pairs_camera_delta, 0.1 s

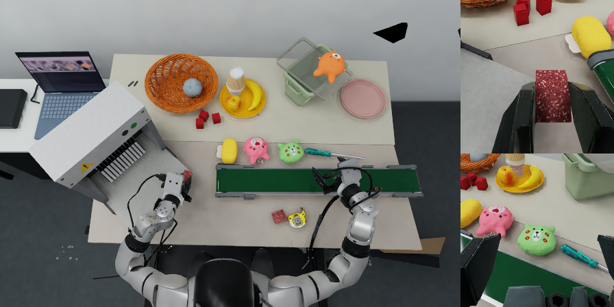R 289 34 852, -34 -63 70, 93 -35 14, 82. L -145 77 933, 26 -59 76, 96 27 -11, 25. Camera 1034, 0 -36 -93

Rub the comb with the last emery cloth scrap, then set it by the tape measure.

R: position x=+0 y=+0 z=+0 | L: position x=+40 y=+13 z=+8 rotation rx=-0.5 ry=+3.2 rz=+10.0 grip=-25
